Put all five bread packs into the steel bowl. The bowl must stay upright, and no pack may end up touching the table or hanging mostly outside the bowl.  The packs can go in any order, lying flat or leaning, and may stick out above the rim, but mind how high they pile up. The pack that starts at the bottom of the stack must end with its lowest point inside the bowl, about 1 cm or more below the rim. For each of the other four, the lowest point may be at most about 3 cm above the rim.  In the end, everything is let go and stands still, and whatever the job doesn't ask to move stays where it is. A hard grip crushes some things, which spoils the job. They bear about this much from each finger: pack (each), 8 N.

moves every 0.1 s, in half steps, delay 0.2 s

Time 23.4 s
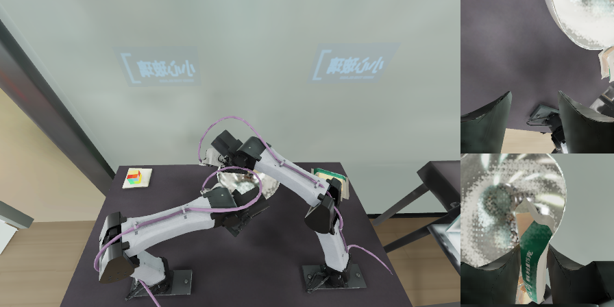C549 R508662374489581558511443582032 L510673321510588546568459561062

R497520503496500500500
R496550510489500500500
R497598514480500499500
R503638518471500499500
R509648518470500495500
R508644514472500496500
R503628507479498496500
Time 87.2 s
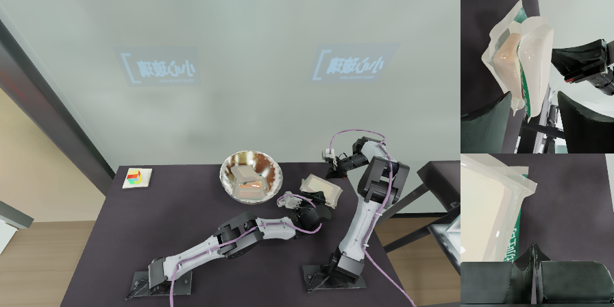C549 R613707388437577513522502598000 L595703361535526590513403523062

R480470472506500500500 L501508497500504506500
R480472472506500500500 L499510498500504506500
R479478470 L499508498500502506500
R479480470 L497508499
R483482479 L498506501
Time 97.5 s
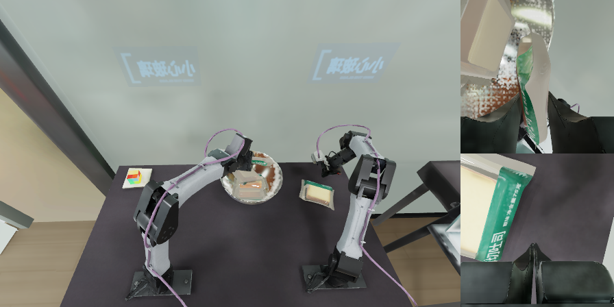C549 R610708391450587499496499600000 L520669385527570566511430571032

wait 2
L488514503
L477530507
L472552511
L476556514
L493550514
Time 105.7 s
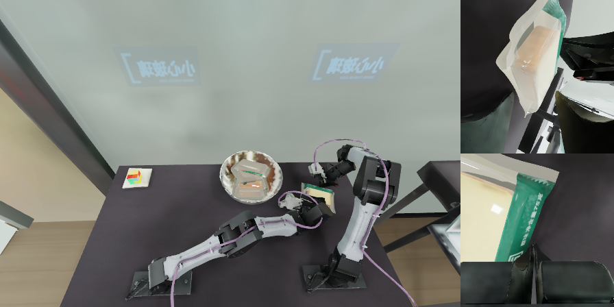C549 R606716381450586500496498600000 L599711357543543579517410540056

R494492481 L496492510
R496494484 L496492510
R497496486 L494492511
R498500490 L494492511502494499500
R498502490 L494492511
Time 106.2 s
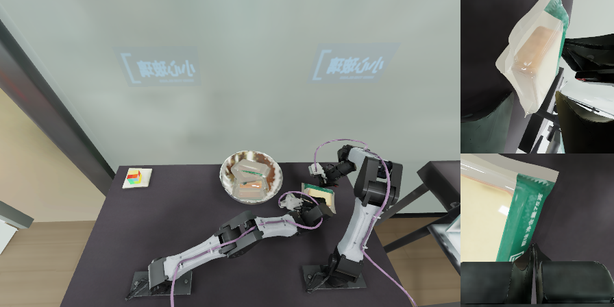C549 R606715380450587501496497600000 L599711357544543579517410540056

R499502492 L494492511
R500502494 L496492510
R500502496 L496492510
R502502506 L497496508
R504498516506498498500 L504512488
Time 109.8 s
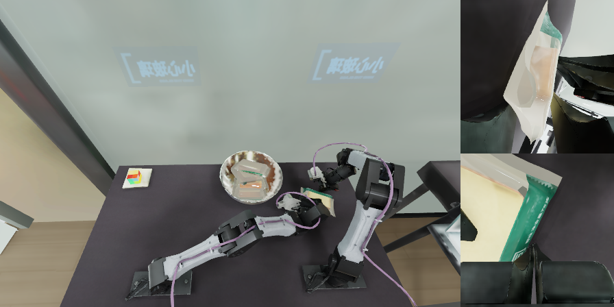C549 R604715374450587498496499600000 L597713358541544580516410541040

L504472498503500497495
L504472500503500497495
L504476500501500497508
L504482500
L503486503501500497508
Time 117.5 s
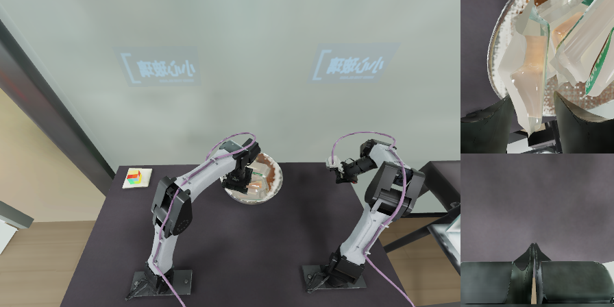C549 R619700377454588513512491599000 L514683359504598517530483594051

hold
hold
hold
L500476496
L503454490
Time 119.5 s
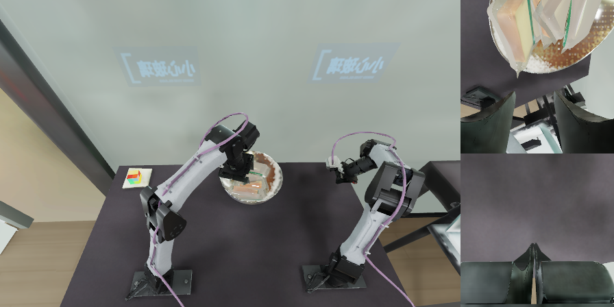C549 R619700377454588513512492599000 L514656355516595527529470591051

L499490498
L499496498
hold
hold
hold
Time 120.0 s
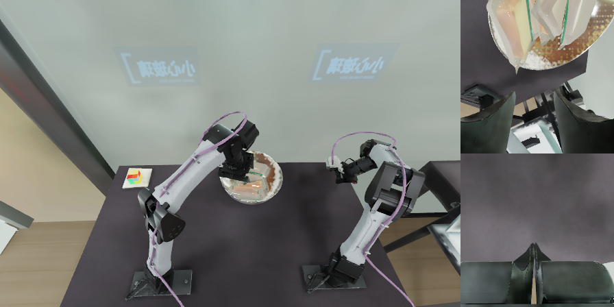C549 R619700377454588513512492599000 L514653355517595528528468591051

hold
hold
hold
hold
hold
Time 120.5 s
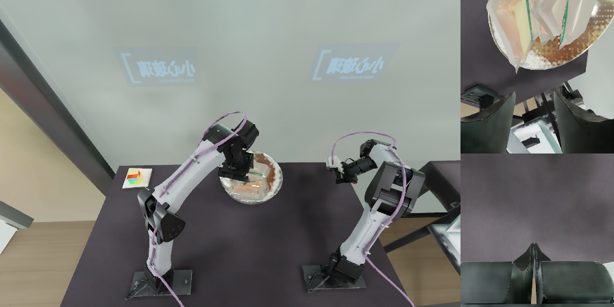C549 R619700377454588513512492599000 L514653355517594528528468591051

hold
hold
hold
hold
hold
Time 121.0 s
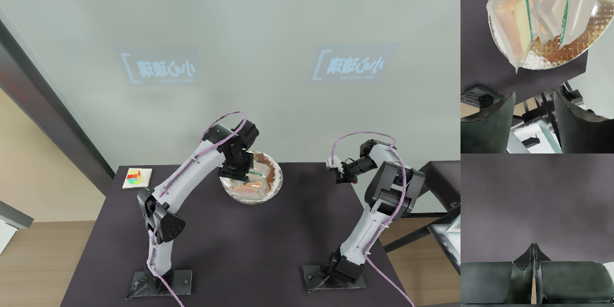C549 R619700377454588513512492599000 L514653355517594528528468591051

done
